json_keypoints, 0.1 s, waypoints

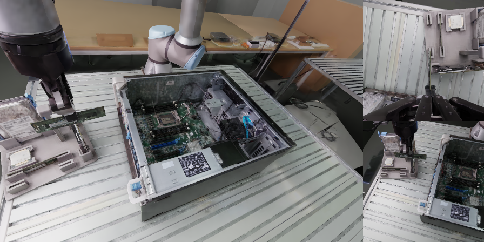R 436 -346 222, 1 -1 -100, -99 -17 0, 2. Camera 727 -264 500, -57 38 -73, 39 91 18
{"arm": {"points": [435.3, -345.1, 342.0, 446.7, -343.9, 222.1, 425.3, -347.6, 222.0]}}

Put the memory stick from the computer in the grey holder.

{"arm": {"points": [439.0, -373.5, 342.4, 448.5, -371.8, 222.4, 428.9, -375.6, 222.4]}}
